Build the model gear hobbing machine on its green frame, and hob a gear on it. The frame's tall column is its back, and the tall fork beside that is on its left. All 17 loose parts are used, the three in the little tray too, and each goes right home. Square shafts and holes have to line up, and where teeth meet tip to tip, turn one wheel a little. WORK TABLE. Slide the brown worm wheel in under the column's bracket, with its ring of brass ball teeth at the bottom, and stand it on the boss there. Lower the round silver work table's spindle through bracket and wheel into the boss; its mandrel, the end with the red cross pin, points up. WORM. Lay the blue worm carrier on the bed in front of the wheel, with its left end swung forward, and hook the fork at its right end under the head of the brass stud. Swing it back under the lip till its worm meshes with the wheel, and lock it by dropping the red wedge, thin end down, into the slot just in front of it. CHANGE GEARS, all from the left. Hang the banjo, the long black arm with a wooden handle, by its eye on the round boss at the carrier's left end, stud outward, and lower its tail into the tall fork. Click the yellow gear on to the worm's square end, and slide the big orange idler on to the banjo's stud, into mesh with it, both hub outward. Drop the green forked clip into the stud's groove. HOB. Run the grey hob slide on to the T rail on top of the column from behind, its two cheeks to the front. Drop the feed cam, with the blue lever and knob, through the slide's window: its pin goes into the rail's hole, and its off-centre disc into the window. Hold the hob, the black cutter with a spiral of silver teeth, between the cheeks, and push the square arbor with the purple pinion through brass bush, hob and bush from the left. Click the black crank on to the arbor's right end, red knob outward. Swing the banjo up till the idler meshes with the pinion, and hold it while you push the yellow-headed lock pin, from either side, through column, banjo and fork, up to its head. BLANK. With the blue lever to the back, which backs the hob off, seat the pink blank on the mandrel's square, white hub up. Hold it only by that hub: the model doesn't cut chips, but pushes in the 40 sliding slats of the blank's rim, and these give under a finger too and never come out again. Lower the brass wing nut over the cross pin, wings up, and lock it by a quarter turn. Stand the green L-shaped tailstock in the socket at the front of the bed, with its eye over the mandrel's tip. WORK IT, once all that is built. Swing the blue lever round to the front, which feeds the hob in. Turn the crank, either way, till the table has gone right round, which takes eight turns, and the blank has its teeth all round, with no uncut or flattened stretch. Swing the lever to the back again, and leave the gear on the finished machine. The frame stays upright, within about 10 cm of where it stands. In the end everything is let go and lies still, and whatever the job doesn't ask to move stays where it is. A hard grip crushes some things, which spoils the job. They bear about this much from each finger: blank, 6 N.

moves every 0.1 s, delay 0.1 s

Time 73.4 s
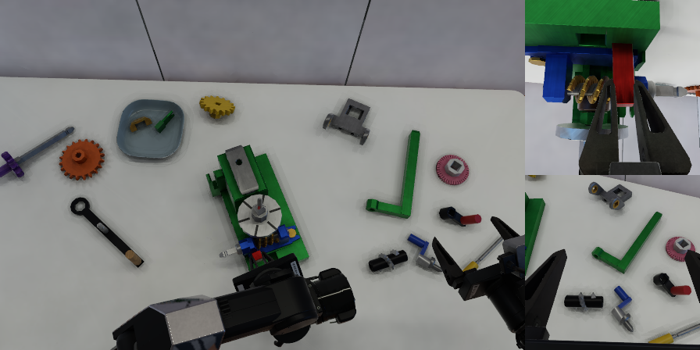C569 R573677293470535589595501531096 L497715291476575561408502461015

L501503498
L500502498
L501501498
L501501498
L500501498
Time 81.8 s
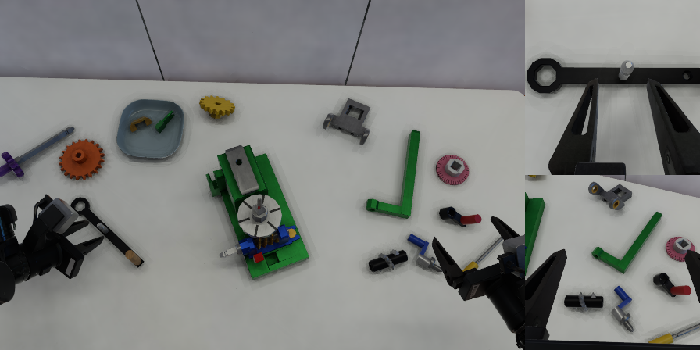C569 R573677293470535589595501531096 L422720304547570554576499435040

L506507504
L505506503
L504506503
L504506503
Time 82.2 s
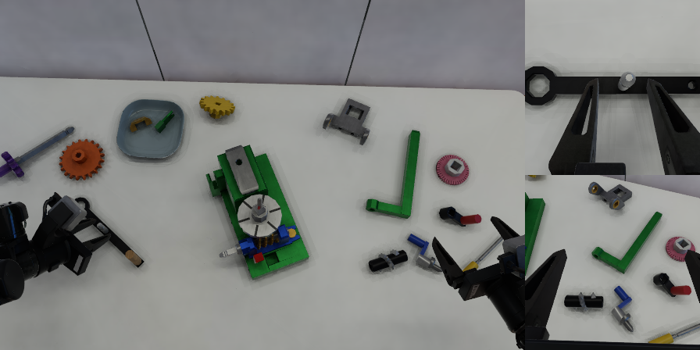C569 R573677293470535589595501531096 L424722306548570554576499435040

L505506504
L504505503
L503503501500500500460
L501501500500500500460
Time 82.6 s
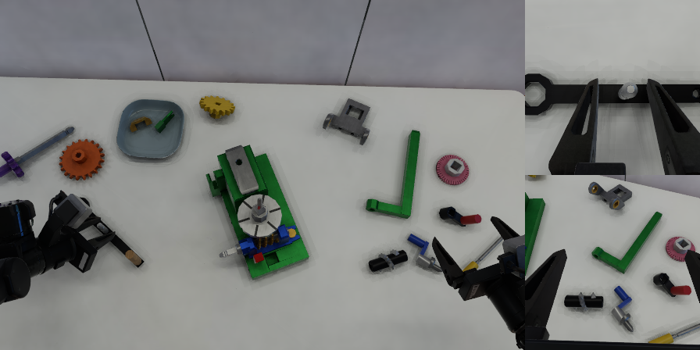C569 R573677293470535589595501531096 L425724307548570554576498435033

L501500500500500501475
L501500500500500501491
L501500500500500500491
L500500500500500500491
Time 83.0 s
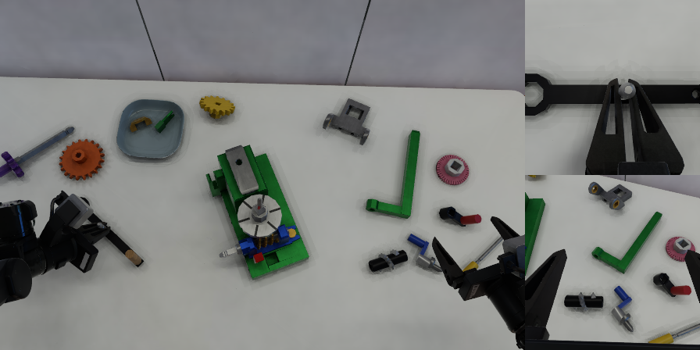C569 R573677293470535589595501531096 L425724307547570554576499435010

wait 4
R487497501501495500500 L500487500
R473494501502490500500 L500474500
R462492500502486501500 L502469501499498498491
R456491500501483502500 L504468504498495496491
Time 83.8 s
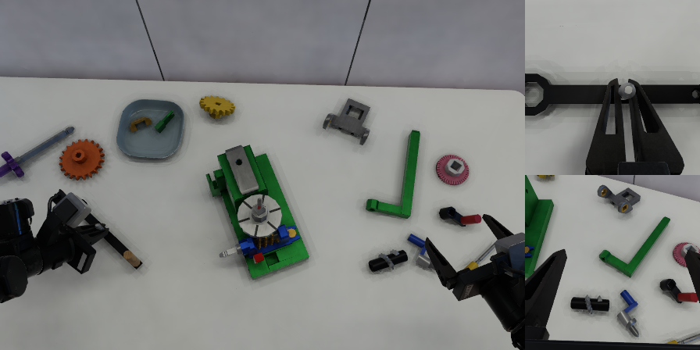C569 R568676293465533587593500537096 L425720306548571552576496435010

R461493500501485502500 L504475503497495496491
R461493499501485501500 L505482502497494495491
R459494498501484501500 L507488502495492493491
R461493498501485501500 L507492501495493494491
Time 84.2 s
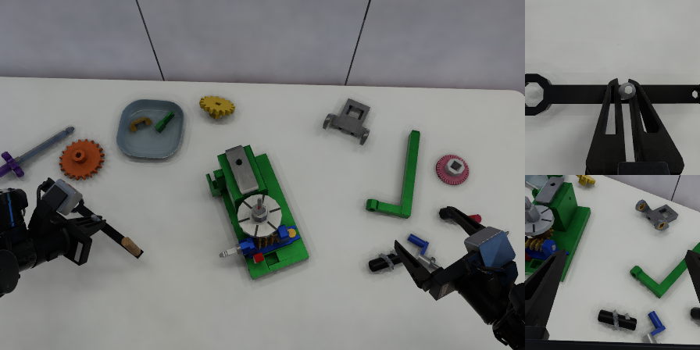C569 R555672293449531580584501554096 L427712307548571552581486444010

R461495498500485501500 L507492501495493494491
R459494497501485502500 L508492500494491493491
R460494497501486502500 L508492501495492494491
R460496496500485501500 L507493500495493494491
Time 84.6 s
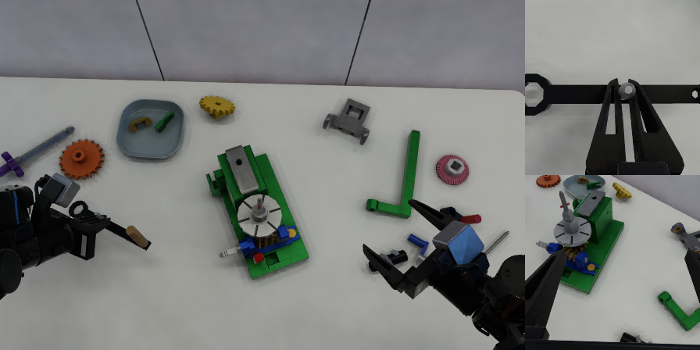C569 R541669293435527571574501568096 L430710307548571551586473456010

R458495496500485501500 L507493500494492493491
R460496496500486501500 L507494501494492494491
R459497494500485501500 L509493501494492493491
R458496494500485501500 L510493500493490492491
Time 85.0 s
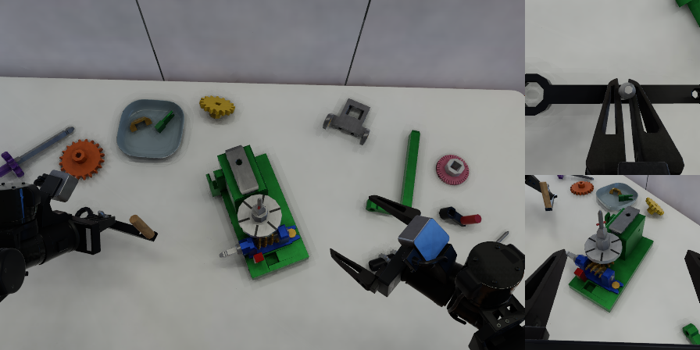C569 R528666291423525559561501579096 L432709307549572550587461471010

R469498496500489500500 L507494500495493494491
R473500496500490500500 L507494500495493494491
R474500495500490501500 L509494500492489491491
R481500497500494500500 L511493500491488490491
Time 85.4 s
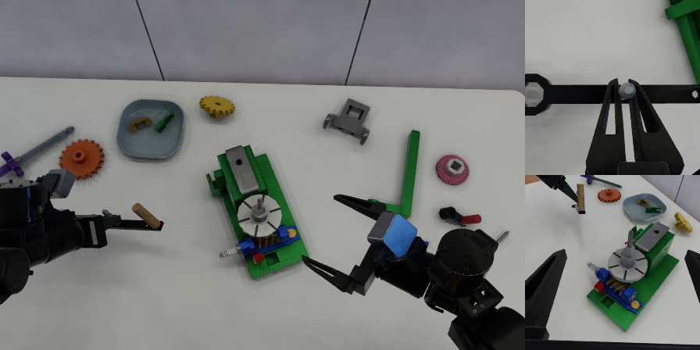C569 R517664290415523548549500587096 L435707307549572549586450488010

R490503499 L511493500492488491491
R496502499 L511494500492488491491
R498501499 L511494499492489490491
L511494500492488490491
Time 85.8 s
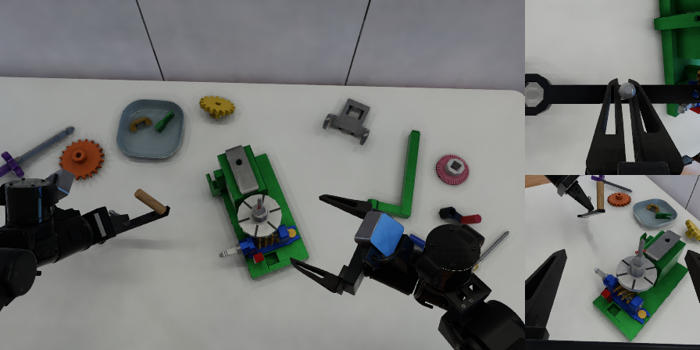C569 R514664289413523545546500589096 L439706306550572548578438512010

L511494500492488491491
L511495500492488491491
L511495501492488490491
L511496501492488490491
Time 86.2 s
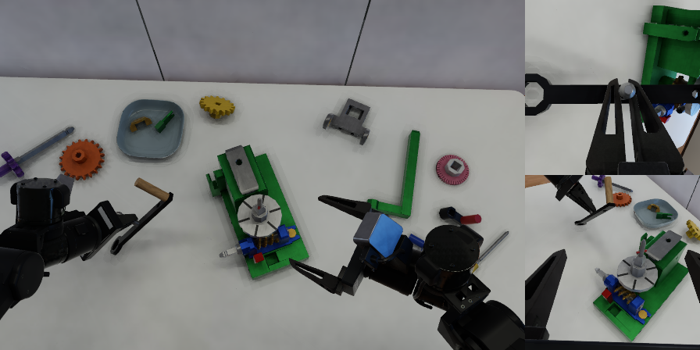C569 R513664289413523544546500589096 L443705306551572547564432535010

L511497501492488491491
L511498500492488491491
L512499500492488490491
L512500500492488490491
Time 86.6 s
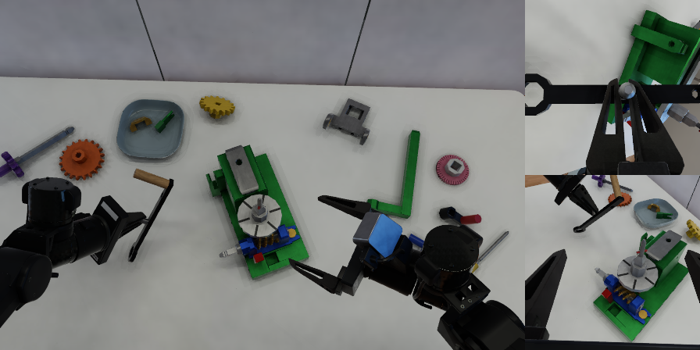C569 R513664289413523544546500589096 L447704306552571548545430555010

L511501500491488490491
L511502500491488490491
L511502500491488490491
L511502499491489490491
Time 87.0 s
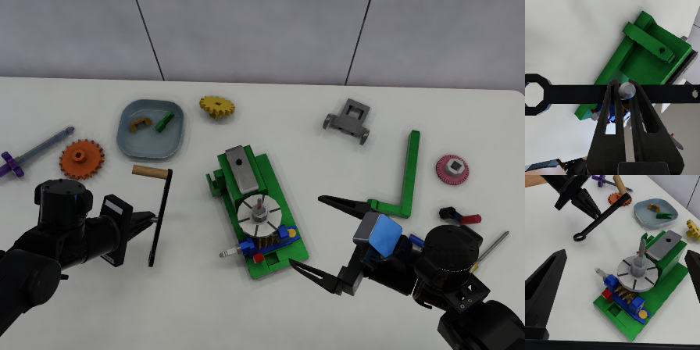C569 R513664289413523544546500589096 L451705306553570548523434571010

L512502499491488490491
L512503500491488491491
L513503499491489491491
L513503500491489490491
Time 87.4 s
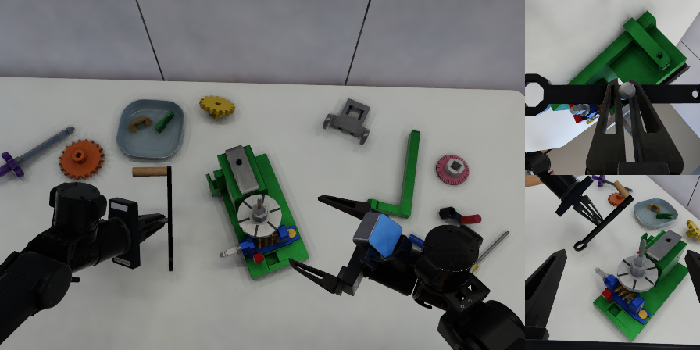C569 R513664289413523544546500589096 L456706305554569548499443582010

L514503500491488490491
L515503500492488490491
L516503500493491491491
L511503500495494494491
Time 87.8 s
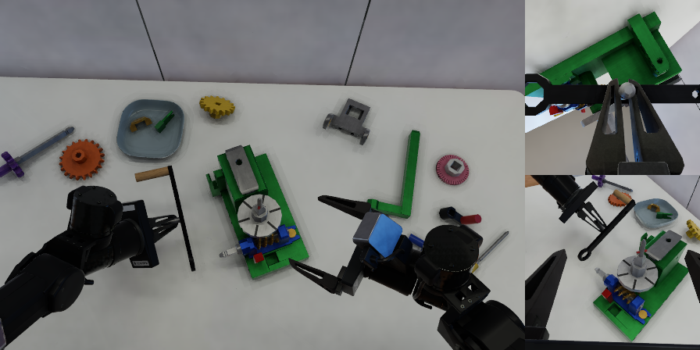C569 R513664289413523544546500589096 L461707305555568548476457587010

L509502501497497496491
L508502501498498497491
L509501502499498498491
L508502502499498498491
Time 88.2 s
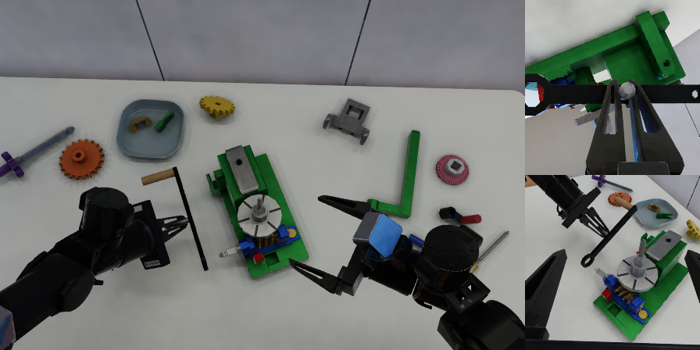C569 R513664289413523544546500589096 L464708305556567548469463588010

L508501502498498498491
L508502502498498498491
L506501501
L503499501
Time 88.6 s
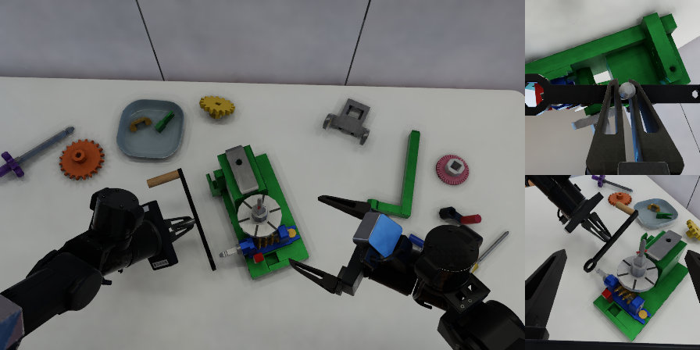C569 R513664289413523544546500589096 L467710305556568547466467588010

L500498501
L500498501
L500498501
L500498501
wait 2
L506497503
L511496506
L509497505
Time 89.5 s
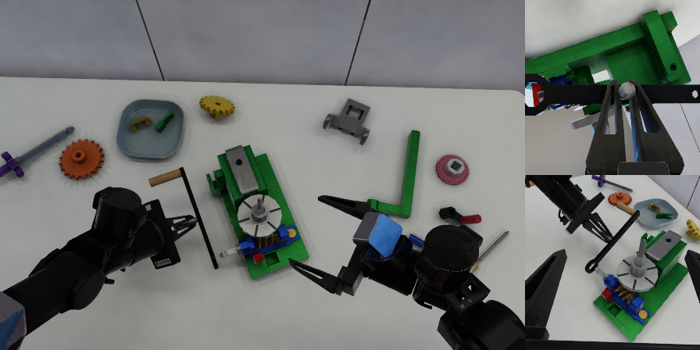C569 R513664289413523544546500589096 L468709306556567548466466588010

L508501503
L509502503
L510501503
L507501502
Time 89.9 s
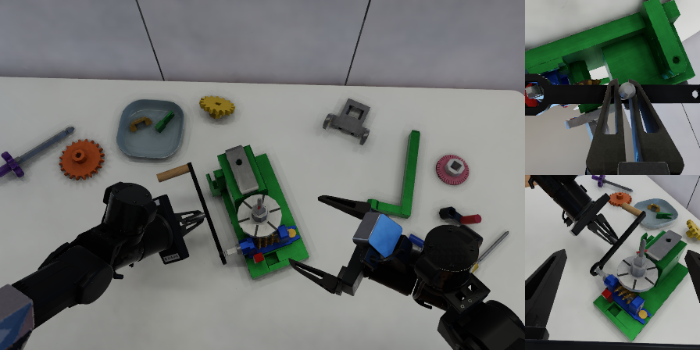C569 R513664289413523544546500589096 L472709308557567548466466588010

L506501502
L507500503
L508500503
L508500503
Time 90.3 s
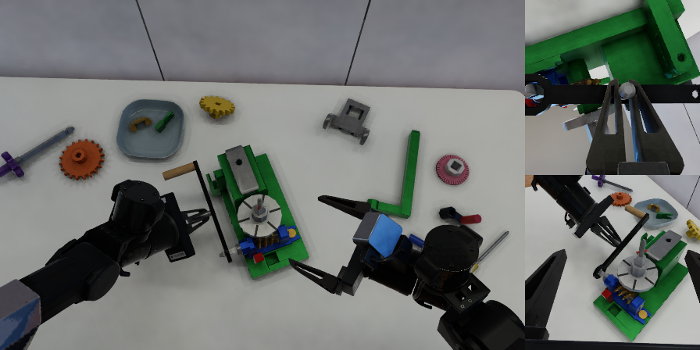C569 R513664289413523544546500589096 L474709309556567548466466588010

L505500502
L503501501
hold
hold
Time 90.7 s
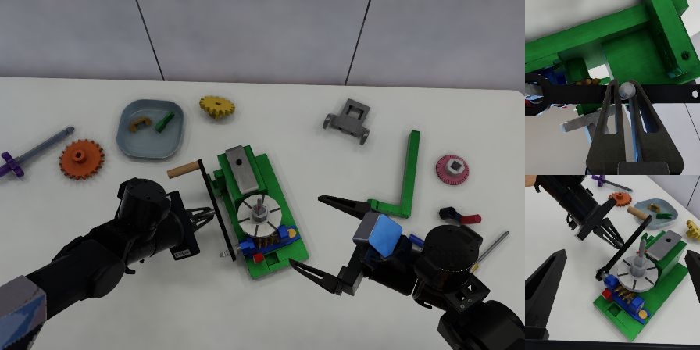C569 R513664289413523544546500589096 L475709309557567547466467588010

hold
L503501501
L505501502
L506500502
L506501502
L506500502
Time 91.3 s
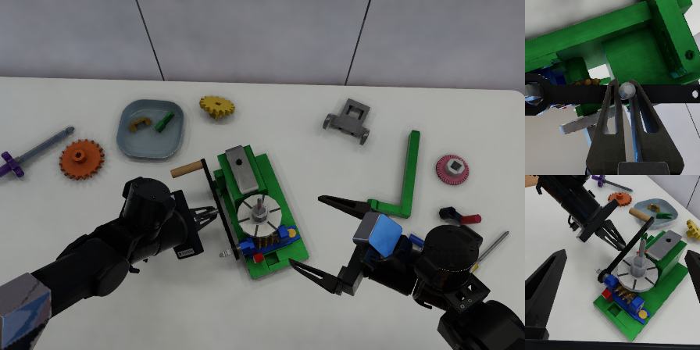C569 R513664289413523544546500589096 L477709310556568547466467588010

L506500503
L504500502
L502500501
hold
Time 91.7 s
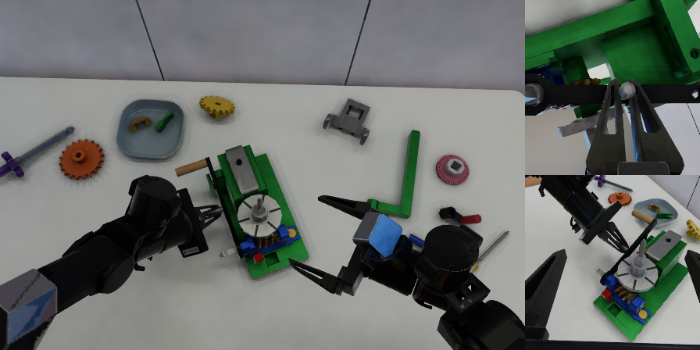C569 R513664289413523544546500589096 L479710310556568547466467588010

hold
L501502500496500498491
L500505501492500496491
L499507502490500495491
L499508502490500496491
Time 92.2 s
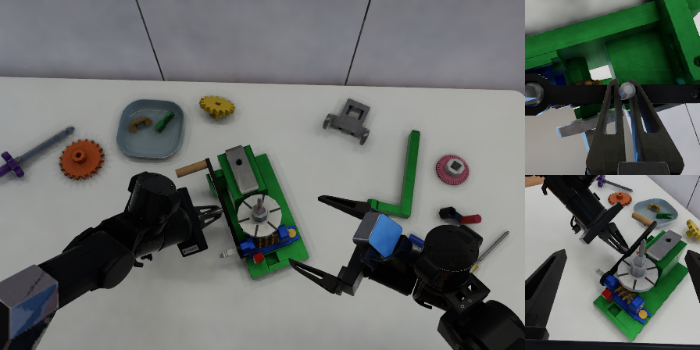C569 R513664289413523544546500589096 L479711310558569543465474590010

L499508501490500496491
L499508501489500496491
L499505501493500497491
L499505500494500498491
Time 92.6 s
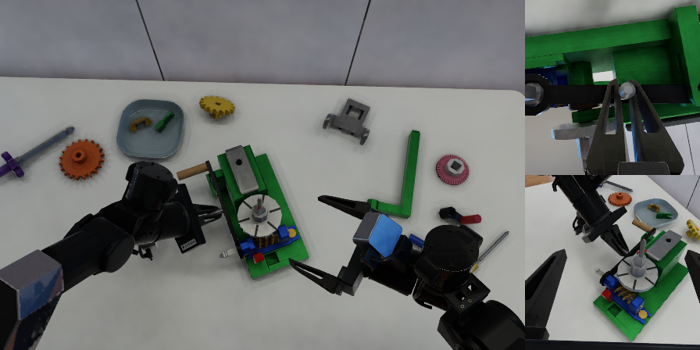C569 R513664289413523544546500589096 L479714311562571533464488593010

L500507500491500497491
L500505500493500497491
L500505500493500497491
L500506499491500497491
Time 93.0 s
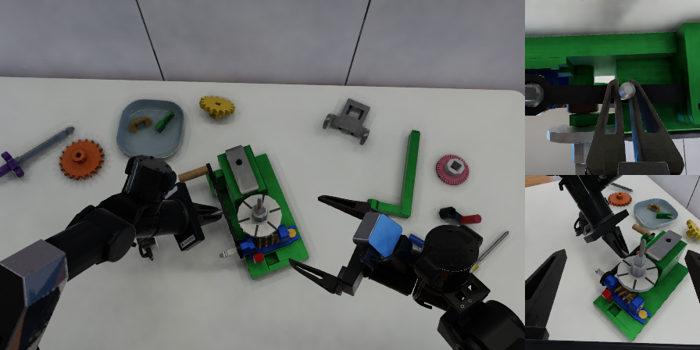C569 R513664289413523544546500589096 L479716311564572527464497593010

L501505499493500497491
L500503500
hold
hold
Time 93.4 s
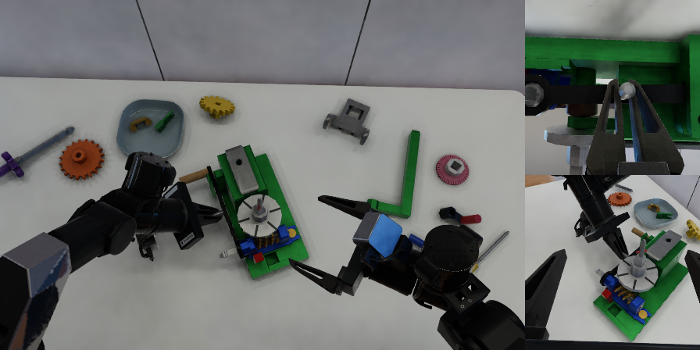C569 R513664289413523544546500589096 L479717311566572522464504593010

hold
L500500500500500500524
L500500500500500500524
L499500500500500500518
hold
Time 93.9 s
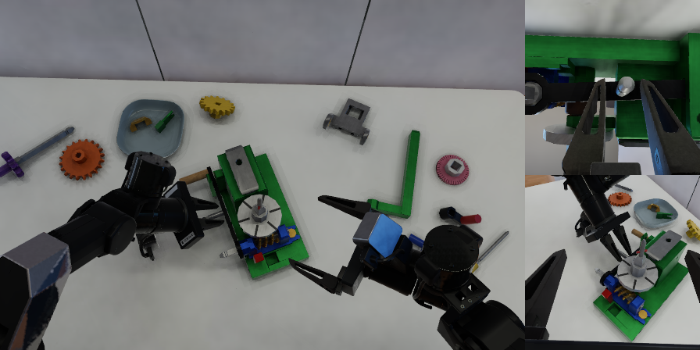C569 R513664289413523544546500589096 L479717311566571523463504593031

hold
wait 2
L494495498
L488488496
L482480494
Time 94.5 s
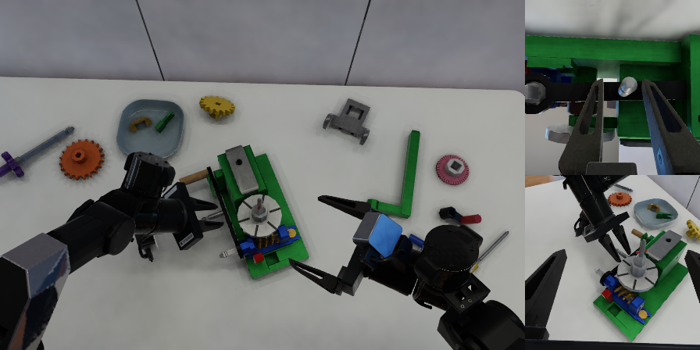C569 R513664289413523544546500589096 L478716310566572522464505593032

L480476495
L486484497
L494493500
hold
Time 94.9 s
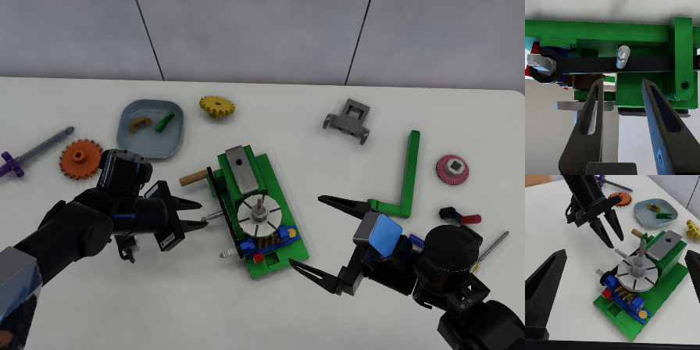C569 R513664289413523544546500589096 L472709308567571523464504593032

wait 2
L496487503502502501500
L493473505504503503500
L492470511510506506500
L493474514514509508500
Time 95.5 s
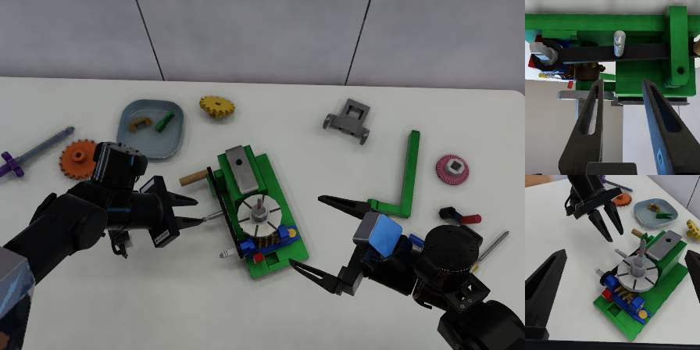C569 R513664289413523544546500589096 L470704309565573522468500595032

L494484515514509509540
L496491515513509510540
L497496515512509511538
L499498515513510511519
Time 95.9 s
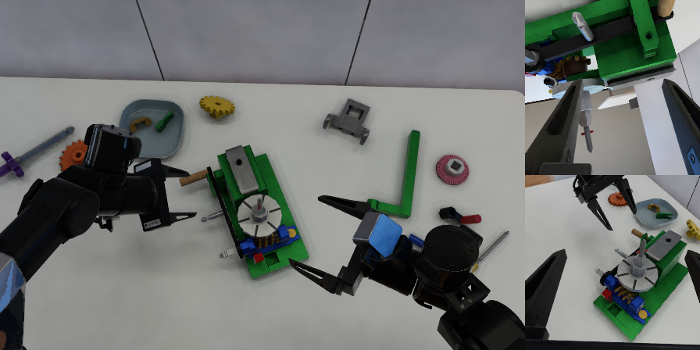C569 R513664289413523544546500589096 L468698315559576529483477596071

L500500515512511511507
L501501514511511511500
L501502515511510511500
L501503515511511511500
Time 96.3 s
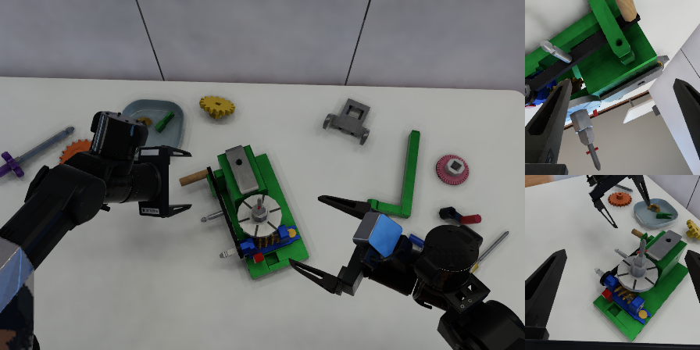C569 R513664289413523544546500589096 L467698321551579534502459591083

L501503515511511511500
L501503515511511511500
L502503515511511511500
L503503516512512511500
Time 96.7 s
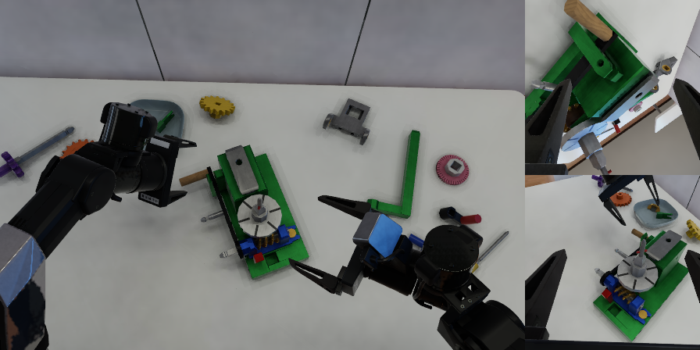C569 R513664289413523544546500589096 L466699327544581539524447581083

L503503516512512510500
L502503516511511510500
L502503516511511511500
L503503517511512510500
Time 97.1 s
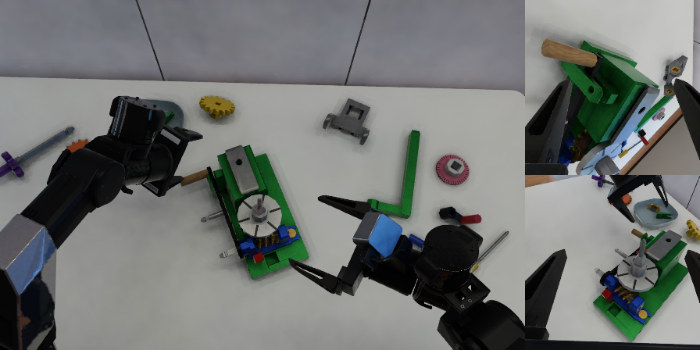C569 R513664289413523544546500589096 L466700333539580545546441566083

L503503517511512510500
L502503517512511510500
L502503517512511510500
L502503516512512510500
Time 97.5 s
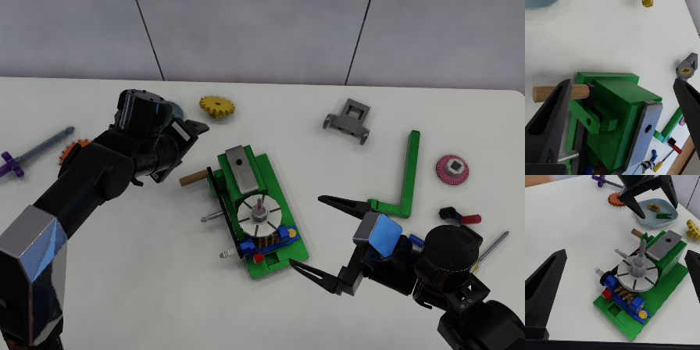C569 R513664289413523544546500589096 L467701340536577552565439546083

L502504516511512511500
L502505516511511511500
L502505517512510510500
L501504517512511510500
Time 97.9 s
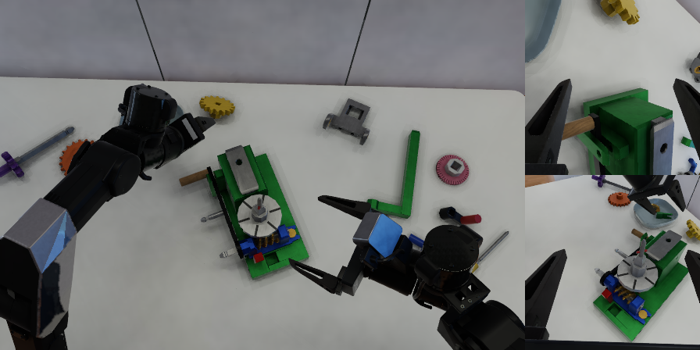C569 R513664289413523544546500589096 L468702347534573559580445523083

L500505515511511510500
L500505515512510510500
L499505515512510511500
L499505515512510511500
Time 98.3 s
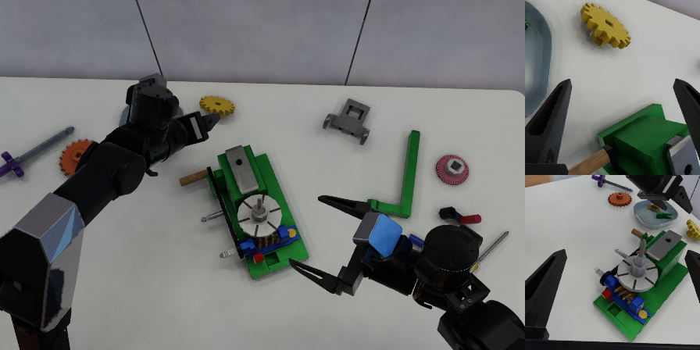C569 R513664289413523544546500589096 L469702353534567566590455499083

L499505516512509511500
L499506515512508512500
L501507515511508512500
L502507515511509512500
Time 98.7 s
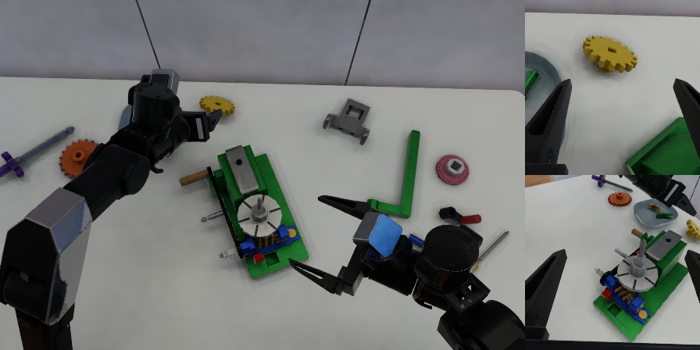C569 R513664289413523544546500589096 L469703359533560573594473479083

L503509515511508512500
L503510514510506510500
L504509510507504507500
L505508507504502505500
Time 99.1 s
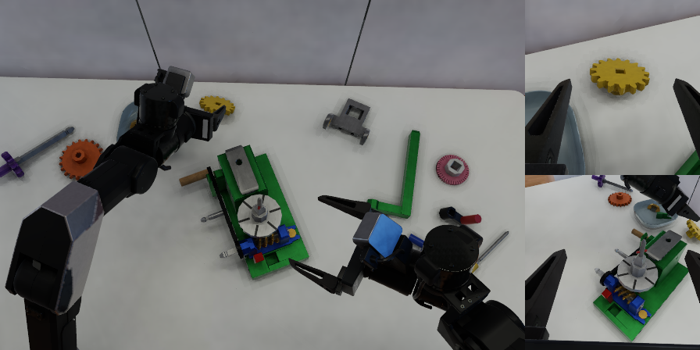C569 R513664289413523544546500589096 L470706365533554578594492466083

L505507505502502503500
L505506505
L506505504502501501500
L506503504503501502500
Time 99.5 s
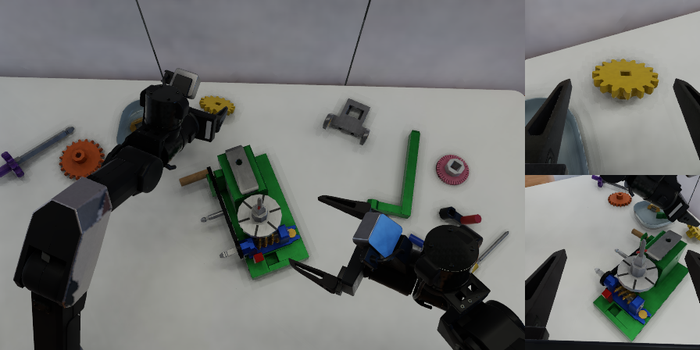C569 R513664289413523544546500589096 L471710367532554578594497465083

L507504503502501502500
L506505503
L504503502
L502499501
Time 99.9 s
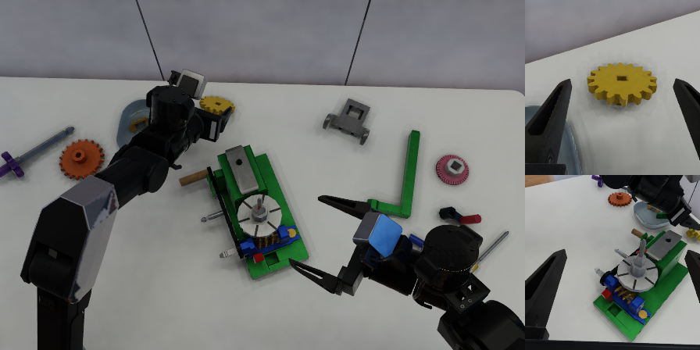C569 R513664289413523544546500589096 L473711368532553579593499464083

L501498500
L501498500
L501498500
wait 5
L501509500
L501518501
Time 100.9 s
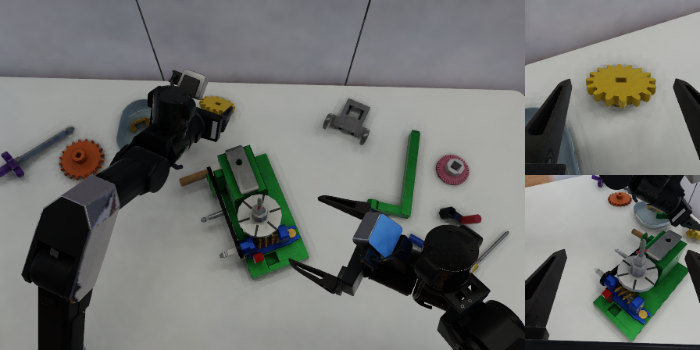C569 R513664289413523544546500589096 L473711368532552580593499464083

L501517500
L500520499
L500515500
L500512500
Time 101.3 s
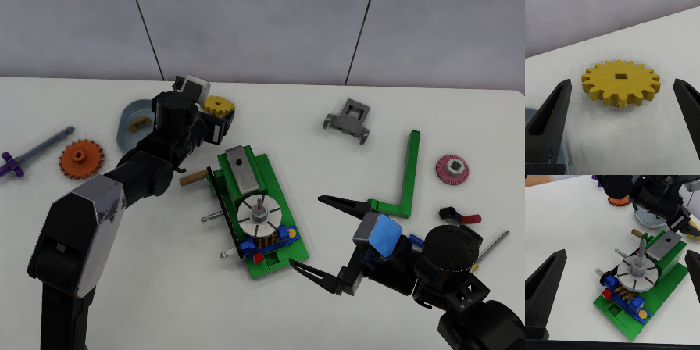C569 R513664289413523544546500589096 L474716369532551580593499464083

L500512500
L500512500
L499511500
L499508500
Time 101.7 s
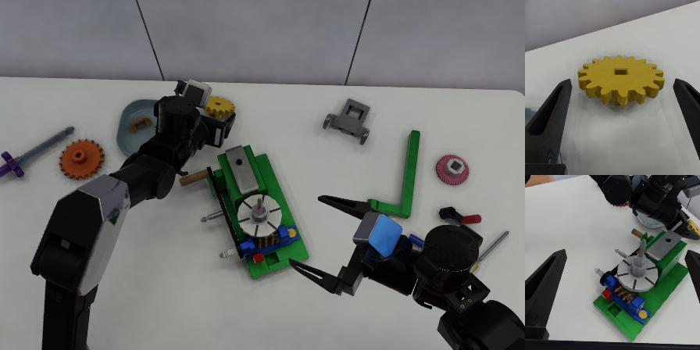C569 R513664289413523544546500589096 L474719369532551580593499464083

L499508500
L500509500
L500510500
L499508500
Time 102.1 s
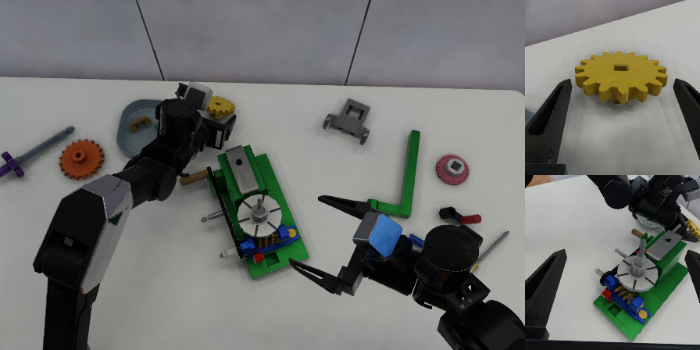C569 R513664289413523544546500589096 L474722369532551580593499464083

L499505500
hold
hold
hold
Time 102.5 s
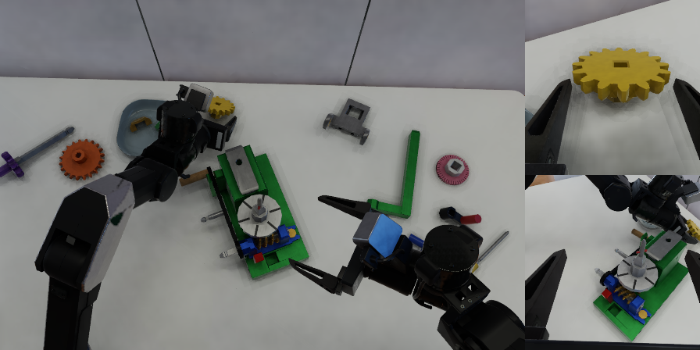C569 R513664289413523544546500589096 L474723369532551580593499464083

L499502499
hold
hold
hold
hold
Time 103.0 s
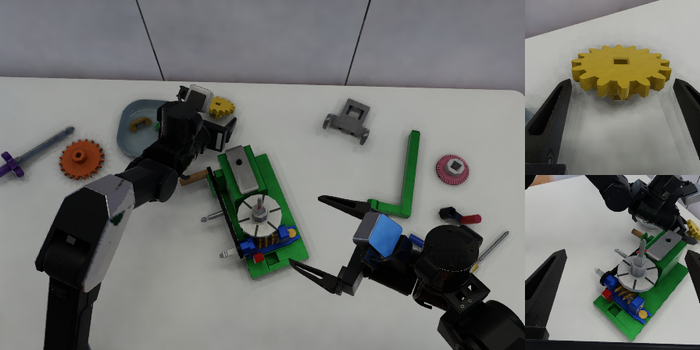C569 R513664289413523544546500589096 L474724369532552579593499463083

L500501502501501500492
L500504504500500500492
L500507505
L499508505
L499503503500500500460
